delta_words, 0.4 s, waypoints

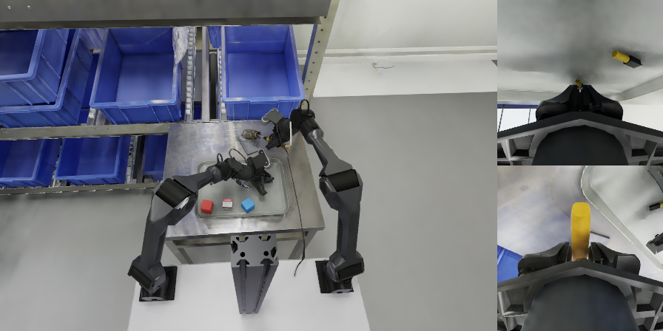R 112 832 659, -31 90 29, -67 0 -74, 19. L 90 918 538, 68 69 24, -31 -2 95, 0. Camera 942, 1 84 55, 100 -1 0

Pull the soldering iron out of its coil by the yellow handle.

R right 95 up 33 near 109 tipnear 1 cw 2 tipright 1 close 19 L left 1 down 5 near 2 tipnear 1 tipleft 1
